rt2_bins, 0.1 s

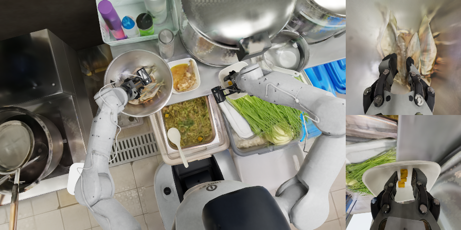R 458 -257 27, 14 9 -99, 98 13 15, 36. L 575 143 36, 29 -47 -84, -95 -26 -18, 22. Camera 344 61 1222, 5 -2 -100, -31 -95 0

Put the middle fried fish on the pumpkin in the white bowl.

0 128 128 128 128 128 128 178 128 128 128 128 128 128 211
